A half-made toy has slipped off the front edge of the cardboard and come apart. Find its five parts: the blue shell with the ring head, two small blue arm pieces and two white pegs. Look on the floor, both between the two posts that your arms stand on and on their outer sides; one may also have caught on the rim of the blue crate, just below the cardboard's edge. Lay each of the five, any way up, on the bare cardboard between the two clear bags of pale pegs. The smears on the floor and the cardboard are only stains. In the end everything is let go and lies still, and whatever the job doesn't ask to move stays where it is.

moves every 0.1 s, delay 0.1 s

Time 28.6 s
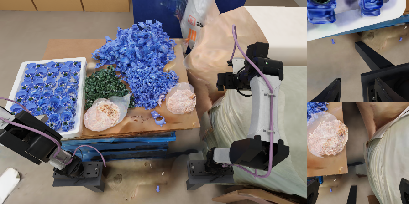C557 R584647371500588547600499501090 L383696324526596510597475497037

L475526477498477500500
L475528477498476500500
L482519485498483501500
L482521486498483501500
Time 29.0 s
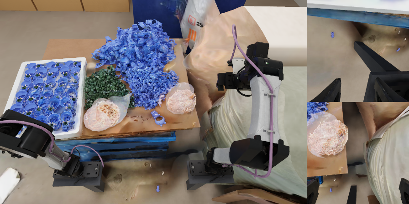C557 R584647371500588547600499501090 L376704316526596514593472522037

L482524485498481501500
L487521487498484500500
L486525485498482499500
L484527485498480500500
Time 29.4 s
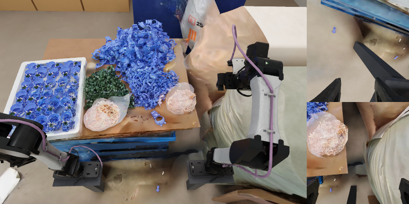C557 R584647371500588547600499501090 L372711311525596516588471538037

L487524487498483500500
L489527487497481500500
L487529487497480500500
L489525489497483500500
